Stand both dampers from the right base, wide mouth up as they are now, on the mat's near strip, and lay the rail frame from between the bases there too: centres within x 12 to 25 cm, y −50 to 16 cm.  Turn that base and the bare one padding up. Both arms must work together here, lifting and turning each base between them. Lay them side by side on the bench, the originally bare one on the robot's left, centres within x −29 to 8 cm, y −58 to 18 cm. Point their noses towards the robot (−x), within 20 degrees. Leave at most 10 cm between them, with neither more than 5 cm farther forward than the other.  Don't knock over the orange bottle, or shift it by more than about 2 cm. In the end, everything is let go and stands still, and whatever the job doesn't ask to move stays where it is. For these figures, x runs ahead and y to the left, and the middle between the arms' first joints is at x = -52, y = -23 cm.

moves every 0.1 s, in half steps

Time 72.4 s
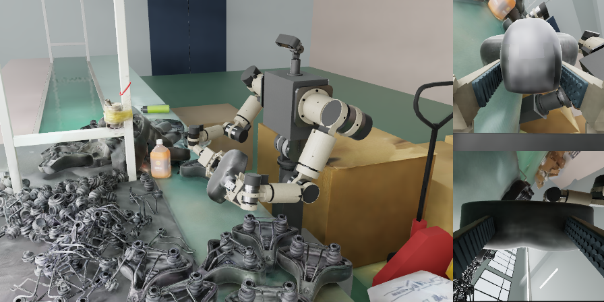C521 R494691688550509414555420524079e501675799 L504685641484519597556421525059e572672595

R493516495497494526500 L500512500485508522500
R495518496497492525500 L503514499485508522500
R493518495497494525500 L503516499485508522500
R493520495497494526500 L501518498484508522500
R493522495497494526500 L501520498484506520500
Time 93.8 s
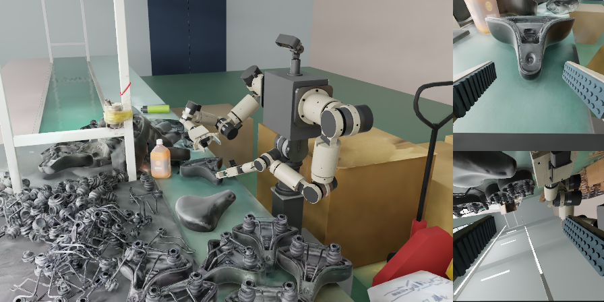C521 R483668703549516414585472544076e491671811 L492708718449545573582500557076e587688628

hold
hold
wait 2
L495506509
L489512517
L486512520
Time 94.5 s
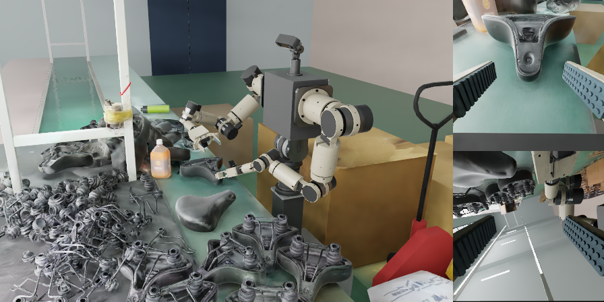C521 R483668703549516414585472544076e491671811 L491710721449545573582500557076e586688630

L491508514e506498536
L493508514e509498540
L489510519
L487512519
L491508514
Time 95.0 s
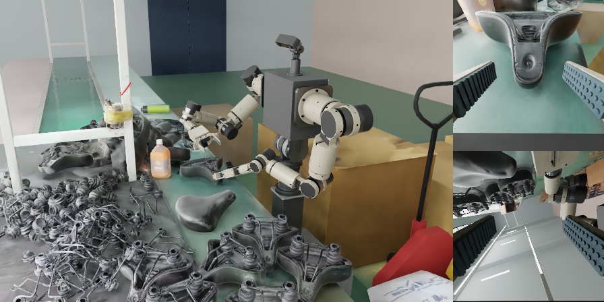C521 R483668703549516414585472544076e491671811 L488713725449545573582500557076e585687637

L491508514
L487510519
L486510520e492492523
L490508516
L490508516
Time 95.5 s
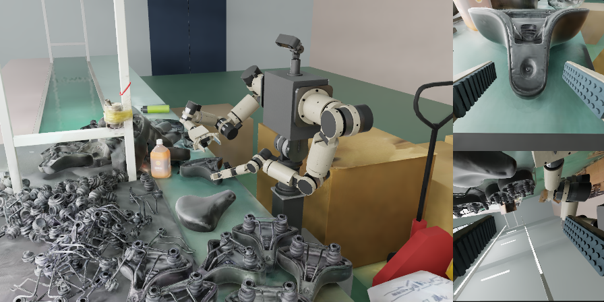C521 R483668703549516414585472544076e491671811 L485715730449545573582500557076e583685641

L489512519
L487510517
L488508515
L491506512
L495504509
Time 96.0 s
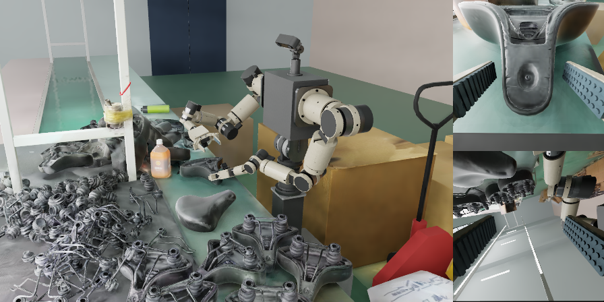C521 R483668703549516414585472544076e491671811 L483718734449545573582500557076e580683644

L496502505500498500460
L499500502500498500460
L502500501500500500460e493500489
L500500500500500500460e492500488
L498500499500500500460
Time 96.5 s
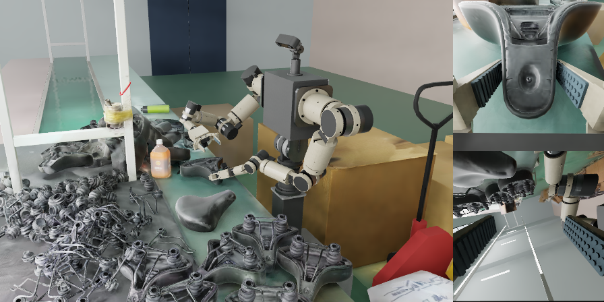C521 R483668703549516414585472544076e491671811 L482718734449545573582500557059e579683643

L500500500500500500460
L503496499500504500490
L505492498
L507494494500508500490
L509500493500512500490
